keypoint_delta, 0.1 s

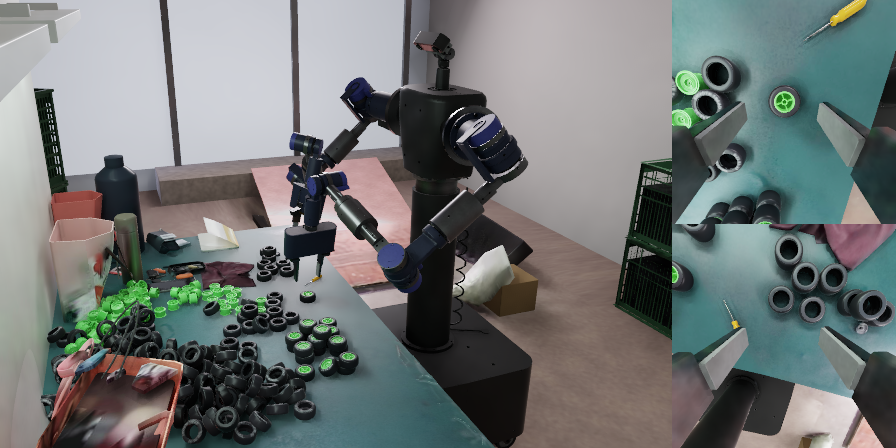R -123 754 1950, -21 97 -14, -57 -1 82, 68. L -89 794 1720, -9 98 18, 90 0 43, 66. Camera 885, 0 34 94, 100 0 0

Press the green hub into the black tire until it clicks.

R500500500502500496497500504 L500485500504499502496499498
